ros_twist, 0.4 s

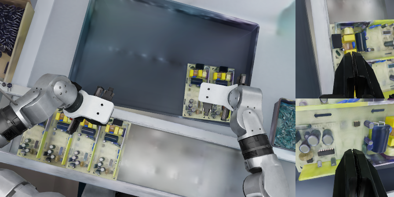R 358 -171 22, 24 7 -97, 97 6 24, 0. L 204 120 102, -20 -54 -82, -98 14 15, 0. Camera 152 -1 851, 18 4 -98, 23 -97 0

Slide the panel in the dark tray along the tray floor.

right_twist: {linear: {x: -0.003, y: -0.032, z: -0.002}, angular: {x: 0.00, y: 0.00, z: 0.00}}
right_gripper: {position: 0.000}
left_twist: {linear: {x: -0.053, y: 0.037, z: 0.001}, angular: {x: -0.03, y: 0.07, z: -0.03}}
left_gripper: {position: 0.000}
